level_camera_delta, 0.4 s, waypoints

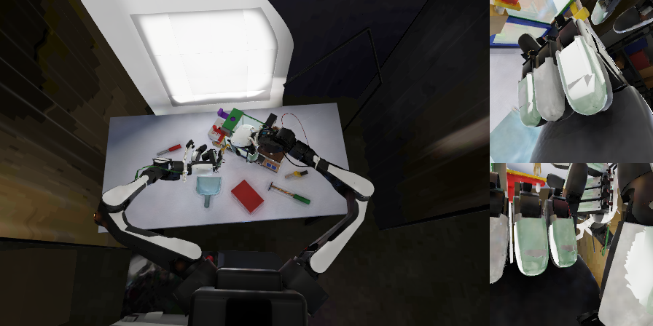R 0 959 387, -40 69 -60, 77 -11 -63, 35, tips 44 106 74, 49 46 80, 24 79 11, 36 79 -5, 51 78 -21. L -136 1016 444, 31 56 77, 93 -1 -37, 54, tips 19 -116 70, 21 -34 73, 16 -78 7, 32 -76 -5, 50 -74 -17. Camera 1191, 0 94 35, 100 -1 0

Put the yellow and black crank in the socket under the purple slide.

R626582431504537517507t500500500i500500500 L439468506451474488496i500500500
